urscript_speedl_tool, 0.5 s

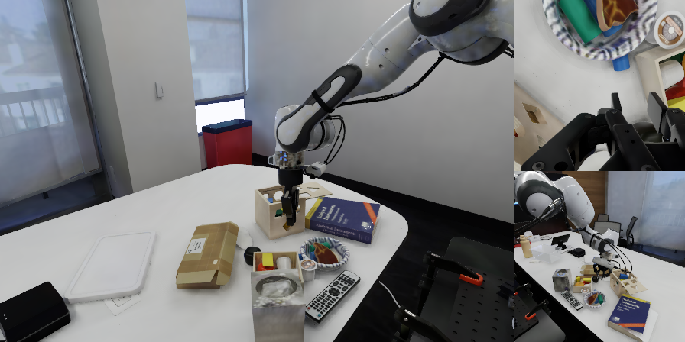R 92 487 805, 0 97 -25, -33 -24 -91, 32. Camera 616, -1 37 93, 100 3 0

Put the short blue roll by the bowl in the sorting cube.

speedl(in_tool([0.007, 0.000, 0.051, -0.03, 0.03, -0.22]), a=5)
rq_move(160)
